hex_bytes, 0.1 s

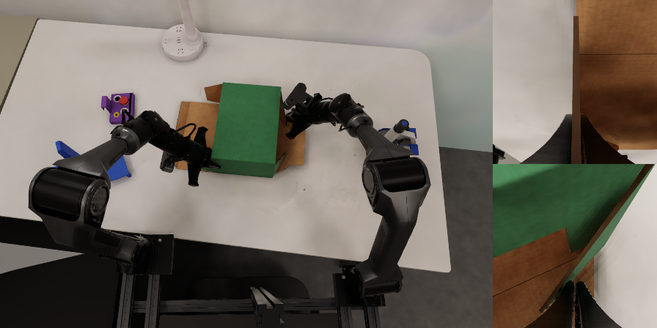R 134 831 456, -49 80 34, 57 0 82, 0. L -86 805 291, 57 82 -7, 10 1 99, 3. Camera 878, 0 94 34, 100 0 0

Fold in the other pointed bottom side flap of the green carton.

7AF8007848337F77B6966800800800800800800FFF
